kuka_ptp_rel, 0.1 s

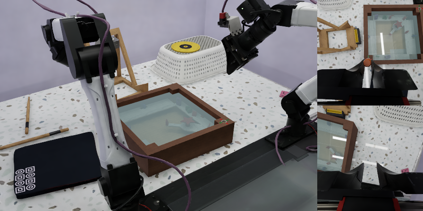R joints 17 51 49 -46 3 4, 230 -242 166, 65 14 -75, 21 -98 -1, 43. L joints -8 116 102 -71 51 84, 383 143 142, -6 -78 -62, -100 6 2, 20. Camera -515 570 654, 71 -49 -51, -57 -82 0

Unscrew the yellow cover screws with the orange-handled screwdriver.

R: GRIP(44.1)
L: PTP_REL {A1 -0.02, A2 -0.01, A3 -0.03, A4 0.12, A5 0.03, A6 -0.06}
L: GRIP(0.0)
